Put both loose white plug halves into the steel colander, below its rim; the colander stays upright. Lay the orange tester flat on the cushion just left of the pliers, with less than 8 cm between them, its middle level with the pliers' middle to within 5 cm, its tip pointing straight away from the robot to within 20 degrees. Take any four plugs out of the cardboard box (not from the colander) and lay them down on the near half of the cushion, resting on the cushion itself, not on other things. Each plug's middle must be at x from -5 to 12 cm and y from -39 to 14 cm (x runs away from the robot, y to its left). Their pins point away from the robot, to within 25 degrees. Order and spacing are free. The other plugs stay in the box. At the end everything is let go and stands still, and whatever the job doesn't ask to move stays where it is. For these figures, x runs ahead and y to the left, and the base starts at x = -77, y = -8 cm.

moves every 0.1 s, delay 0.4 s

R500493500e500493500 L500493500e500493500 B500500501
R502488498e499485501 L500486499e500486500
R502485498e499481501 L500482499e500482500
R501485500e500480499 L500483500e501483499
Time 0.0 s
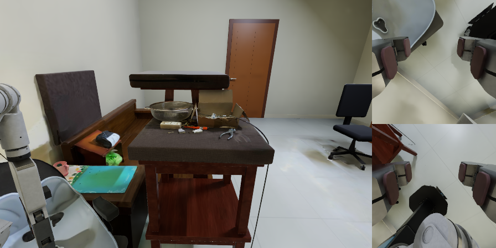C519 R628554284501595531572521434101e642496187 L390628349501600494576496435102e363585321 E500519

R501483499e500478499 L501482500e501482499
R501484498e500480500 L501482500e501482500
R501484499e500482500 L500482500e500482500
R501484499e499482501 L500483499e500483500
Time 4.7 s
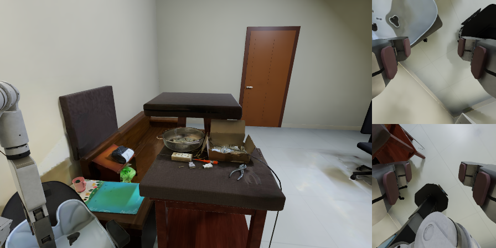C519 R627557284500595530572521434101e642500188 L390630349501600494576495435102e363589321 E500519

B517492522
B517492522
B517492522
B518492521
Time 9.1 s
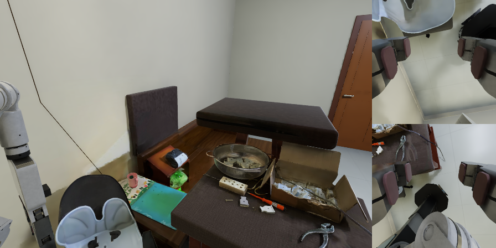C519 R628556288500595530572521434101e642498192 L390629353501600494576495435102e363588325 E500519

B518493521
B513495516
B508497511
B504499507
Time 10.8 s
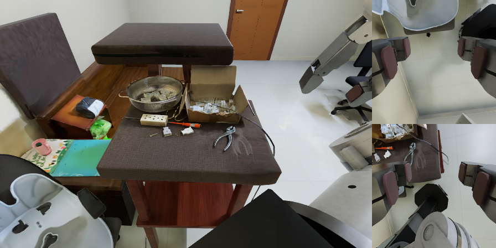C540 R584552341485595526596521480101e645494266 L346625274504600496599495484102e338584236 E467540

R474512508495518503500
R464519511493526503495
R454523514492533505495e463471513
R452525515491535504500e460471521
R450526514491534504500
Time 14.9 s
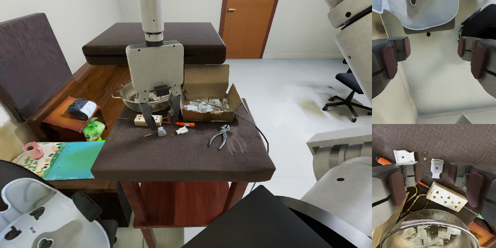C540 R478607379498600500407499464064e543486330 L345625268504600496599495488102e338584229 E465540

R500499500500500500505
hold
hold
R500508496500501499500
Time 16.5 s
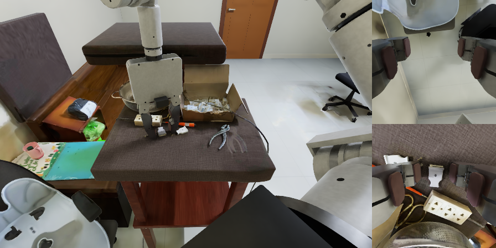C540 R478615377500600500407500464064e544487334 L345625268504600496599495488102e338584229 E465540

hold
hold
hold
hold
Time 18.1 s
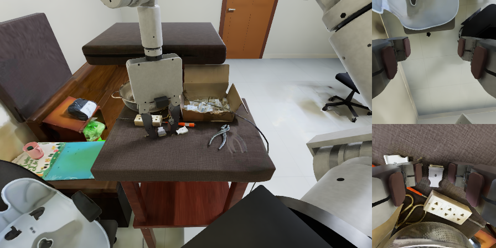C540 R478615377500600500407500464067e544487334 L345625268504600496599495488102e338584229 E465540

hold
hold
hold
hold
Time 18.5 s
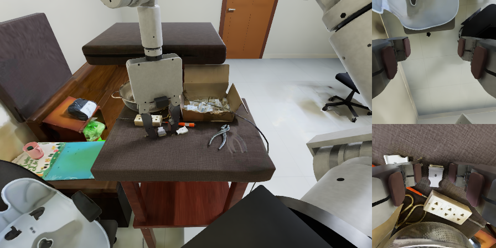C540 R478615377500600500407500464067e544487334 L345625268504600496599495488102e338584229 E465540

hold
R501500501
R502500501
R501500500500500500494
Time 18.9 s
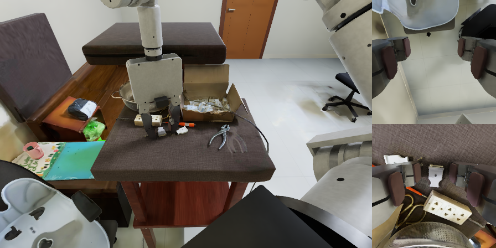C540 R478615377500600500407500464065e544487334 L345625268504600496599495488102e338584229 E465540

R499501500500500500491e508503515
R498502499500500500492e508505518
R497502497499499500495
R499501499
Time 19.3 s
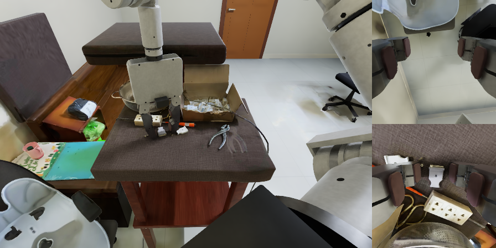C540 R478616377500600500407500464061e545487335 L345625268504600496599495488102e338584229 E465540

R499501500500500500496
R500501500500500500488
Re505501508
Re506502509
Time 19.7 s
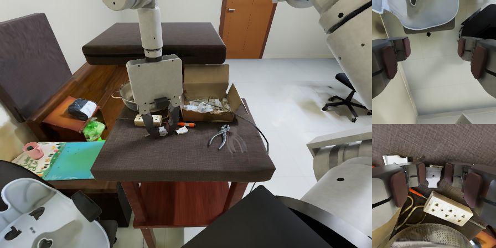C540 R478616377500600499406500465047e547489339 L345625268504600496599495488102e338584229 E465540

R499500499499500501492
R500500500500500500494
R500499500500500500505
hold
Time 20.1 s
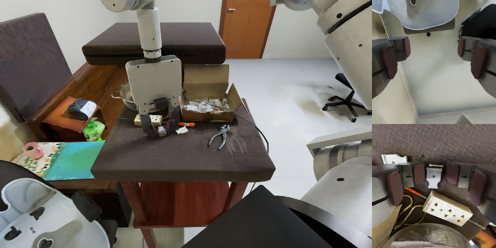C540 R478617377500600500407500464035e547489340 L345625268504600496599495488102e338584229 E465540

hold
R500498500500500500505
R500496500
R500490500
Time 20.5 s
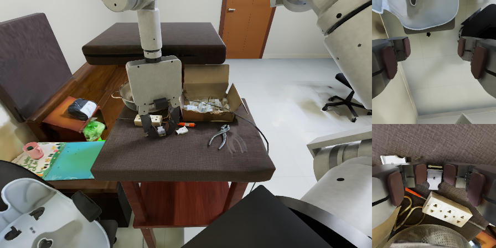C540 R477617376500600499406500465026e548489341 L345625268504600496599495488102e338584229 E465540

R500484500
R499482500
R499482500
R499490500
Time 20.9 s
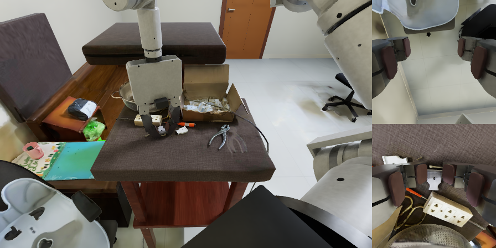C540 R478615376501600499406500465026e548489341 L345625268504600496599495488102e338584229 E465540

R499497501
hold
hold
hold
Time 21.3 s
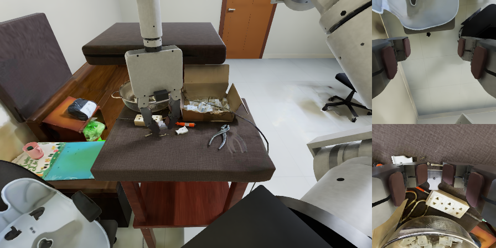C540 R478609377500600499406500465026e549488340 L345625268504600496599495488102e338584229 E465540

R499484501
R498470503
R492464515503500501500
R487463527506500502500
R480475540508500504500
R476487550510500504500
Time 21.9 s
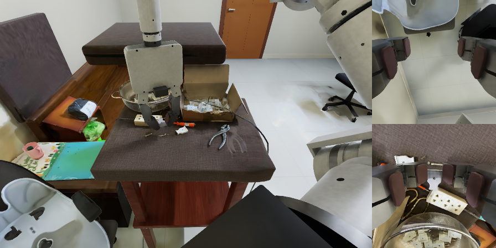C540 R478605377500600499406500465026e548488339 L345625268504600496599495488102e338584229 E465540

R477494552511499504500
R476498552511499504500
R481509544508500503500
R485520535507500503500
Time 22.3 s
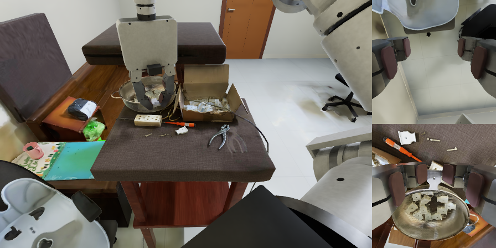C540 R471591394496599511406500465026e543490338 L345625268504600496599495488102e338584229 E465540

R491528524504500501500e495507505
R495532515e491512507
R498527509
R500520503
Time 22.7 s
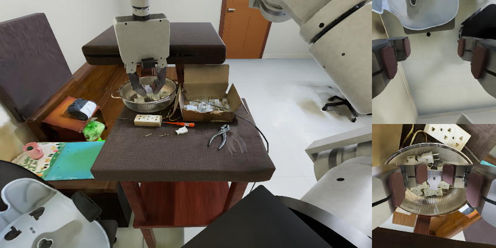C540 R462593412490597524407500464026e539494340 L345625268504600496599495488102e338584229 E465540

R500512501
R500507501
R500503501
R500502500
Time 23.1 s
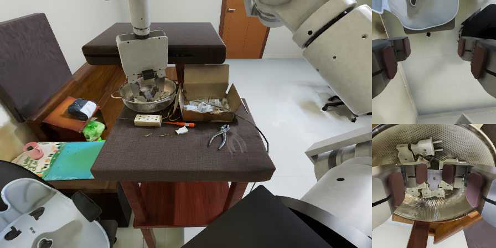C540 R460605419490596527407501463026e536497342 L345625268504600496599495488102e338584229 E465540

R500501500500500500525
R500500501500500500525
R500499500499500500506
hold
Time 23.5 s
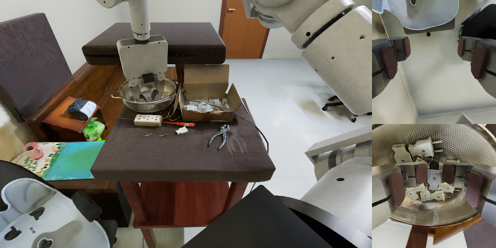C540 R460607419490596526407501463026e536498343 L345625268504600496599495488102e338584229 E465540

hold
hold
R500500500500500500505
hold
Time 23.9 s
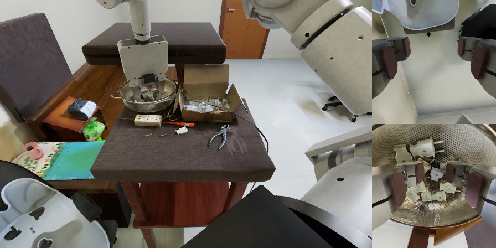C540 R461607419491596526407501464047e536498343 L345625268504600496599495488102e338584229 E465540

hold
hold
hold
hold
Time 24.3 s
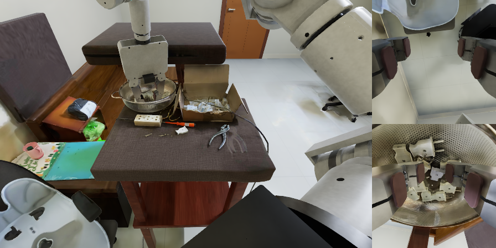C540 R460608419491596526407501464049e536498343 L345625268504600496599495488102e338584229 E465540

hold
hold
hold
hold
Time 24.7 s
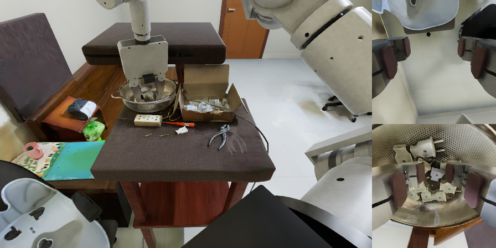C540 R460608419491596526407501464051e536498343 L345625268504600496599495488102e338584229 E465540

hold
hold
hold
hold
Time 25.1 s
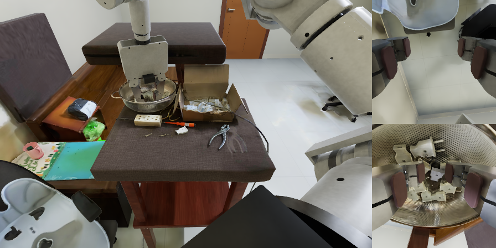C540 R460608419491596526407501464051e536498343 L345625268504600496599495488102e338584229 E465540

hold
hold
hold
hold
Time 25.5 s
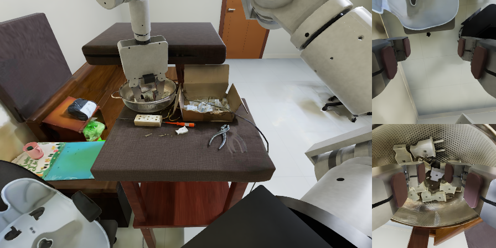C540 R460608419491596526407501464051e536498343 L345625268504600496599495488102e338584229 E465540

hold
hold
hold
hold
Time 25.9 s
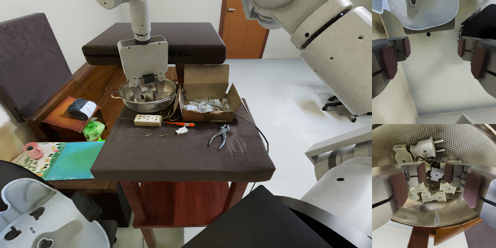C540 R460608419491596526407501464049e536498343 L345625268504600496599495488102e338584229 E465540

hold
hold
hold
hold
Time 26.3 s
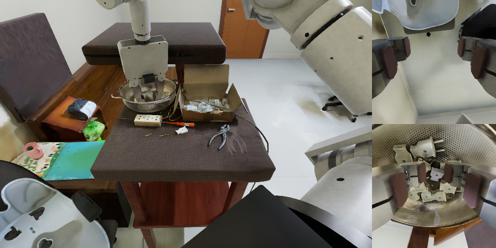C540 R460608419491596526407501464048e536498343 L345625268504600496599495488102e338584229 E465540

hold
hold
hold
hold
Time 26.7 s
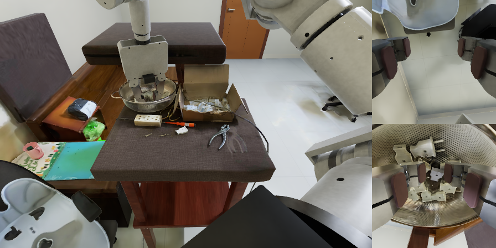C540 R460608419491596526407501464048e536498343 L345625268504600496599495488102e338584229 E465540

hold
hold
hold
hold
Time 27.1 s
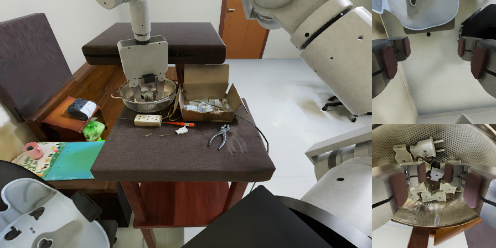C540 R460608419491596526407501464047e536498343 L345625268504600496599495488102e338584229 E465540

hold
hold
hold
hold
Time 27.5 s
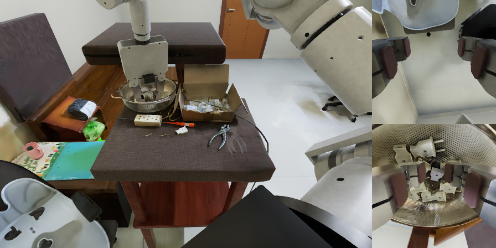C540 R460608419491596526407501464046e536498343 L345625268504600496599495488102e338584229 E465540

hold
hold
hold
hold
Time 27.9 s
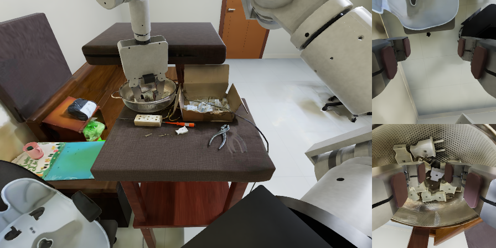C540 R460608419491596526407501464046e536498343 L345625268504600496599495488102e338584229 E465540

hold
hold
hold
hold
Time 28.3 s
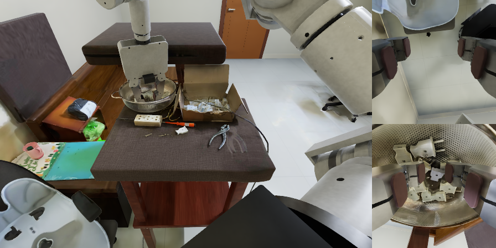C540 R460608419491596526407501464047e536498343 L345625268504600496599495488102e338584229 E465540

hold
hold
hold
hold
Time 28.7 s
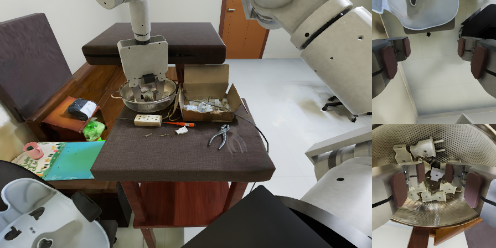C540 R460608419491596526407501464049e536498343 L345625268504600496599495488102e338584229 E465540

hold
hold
hold
hold
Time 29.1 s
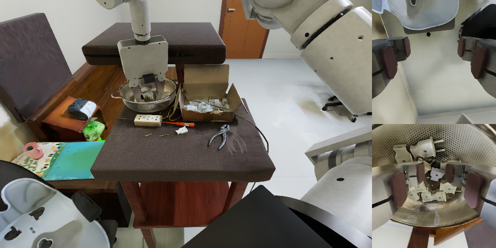C540 R460608419491596526407501464048e536498343 L345625268504600496599495488102e338584229 E465540

hold
hold
hold
hold
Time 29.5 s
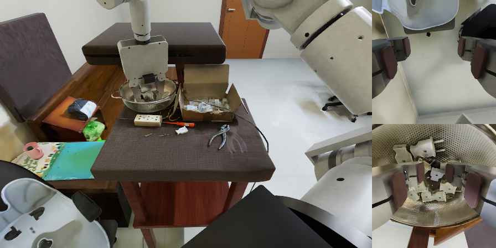C540 R460608419491596526407501464049e536498343 L345625268504600496599495488102e338584229 E465540

hold
hold
hold
hold
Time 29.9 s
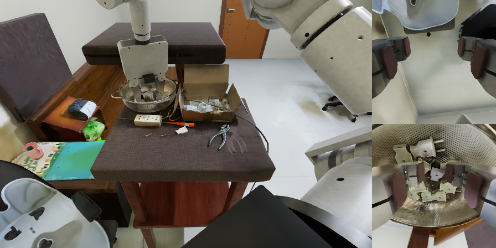C540 R460608419491596526407501464051e536498343 L345625268504600496599495488102e338584229 E465540

hold
hold
hold
hold
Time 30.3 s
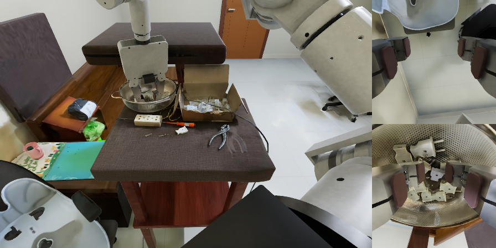C540 R460608419491596526407501464051e536498343 L345625268504600496599495488102e338584229 E465540

hold
hold
hold
hold
